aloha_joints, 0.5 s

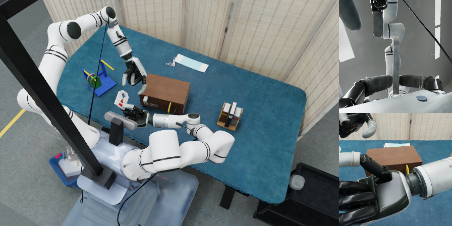R joints 39 -106 44 -71 156 59 -136, 203 79 282, -5 61 79, -10 79 -61, 7, tips -1 99 113, -14 108 146, -15 87 76, -34 78 72, -51 80 66. L joints -88 -71 6 -37 -15 -90 20, 279 70 316, -94 -35 0, 25 -65 -71, 71, tips 5 78 138, 19 140 151, 21 87 84, 37 78 73, 54 80 67. Camera -237 -341 1155, 48 22 -85, 42 -91 1
[-1.534, -1.246, 0.105, -0.639, -0.258, -1.571, 0.354, 0.68, 0.005, 0.078, 0.138, 0.019, 0.140, 0.151, 0.021, 0.087, 0.084, 0.037, 0.078, 0.073, 0.054, 0.080, 0.067, 0.689, -1.842, 0.773, -1.244, 2.729, 1.032, -2.376, 0.07, -0.001, 0.099, 0.113, -0.014, 0.108, 0.146, -0.015, 0.087, 0.076, -0.034, 0.078, 0.072, -0.051, 0.080, 0.066]

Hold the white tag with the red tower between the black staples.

[-1.577, -1.022, -0.022, -1.078, -0.309, -1.228, 0.637, 0.56, 0.005, 0.081, 0.136, 0.019, 0.135, 0.151, 0.021, 0.087, 0.084, 0.037, 0.078, 0.073, 0.054, 0.080, 0.067, 0.689, -1.842, 0.773, -1.244, 2.729, 1.032, -2.376, 0.00, -0.001, 0.099, 0.113, -0.014, 0.108, 0.146, -0.015, 0.087, 0.076, -0.034, 0.079, 0.072, -0.051, 0.080, 0.066]
